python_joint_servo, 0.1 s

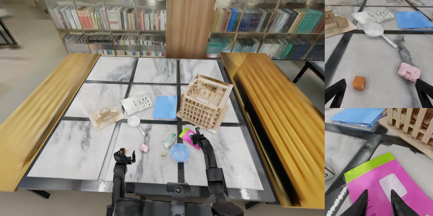R joints -35 10 9 -63 -21 21 39, 641 -163 64, 76 39 -52, 41 -91 -8, 30. L joints -3 -18 15 113 23 -6 -44, 434 333 135, 94 -2 -35, -1 -100 2, 99. Camera -107 51 1182, 68 3 -73, 5 -100 0
right.servo_j([-0.604, 0.179, 0.157, -1.092, -0.363, 0.360, 0.689])
right.gripper.move(0.030)
left.servo_j([-0.044, -0.309, 0.256, 1.972, 0.406, -0.099, -0.773])
left.gripper.move(0.099)

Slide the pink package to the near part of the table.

right.servo_j([-0.674, 0.193, 0.196, -0.961, -0.339, 0.420, 0.636])
left.servo_j([-0.048, -0.331, 0.276, 1.951, 0.432, -0.109, -0.777])
